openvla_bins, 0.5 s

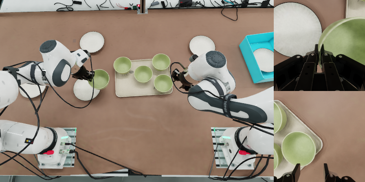R 225 -40 900, -12 19 98, 69 72 -5, 46. L -274 -66 951, 19 30 93, 98 -4 -19, 6. Camera 1038, -2 -32 -95

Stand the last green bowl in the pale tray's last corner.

128 128 128 128 128 128 130 178 131 130 128 128 128 0
